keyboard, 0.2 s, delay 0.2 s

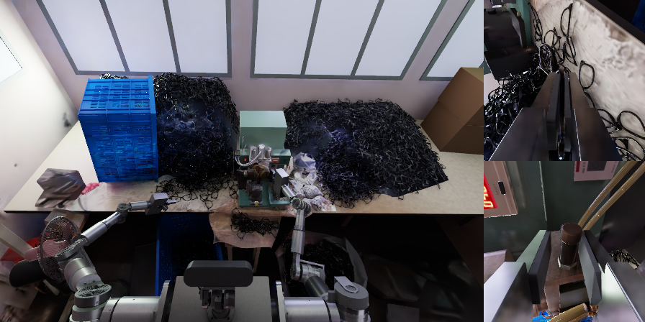R 210 1051 907, -31 24 92, 1 97 -25, 18. L -410 1209 787, 70 53 48, -51 84 -19, 3. Camera 1362, 1 72 69, 100 -2 0

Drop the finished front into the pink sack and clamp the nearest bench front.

R> f1 s1 x3 L> d11 f5 w2 q1 x3
